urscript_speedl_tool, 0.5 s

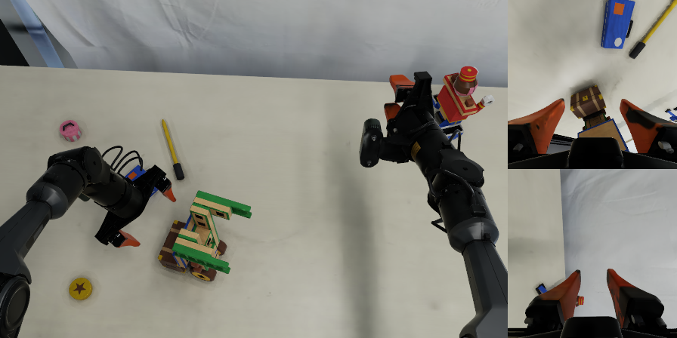R 235 691 494, -16 35 92, 1 -93 36, 47. L -196 890 355, 33 94 1, 62 -23 75, 98. Camera 989, 0 89 46, 100 0 0

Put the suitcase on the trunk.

speedl(in_tool([0.000, 0.000, 0.000, 0.00, 0.00, 0.00]), a=5) # right
rq_move(137) # right
speedl(in_tool([0.055, 0.008, -0.010, -0.16, 0.12, 0.67]), a=5) # left
rq_move(3) # left
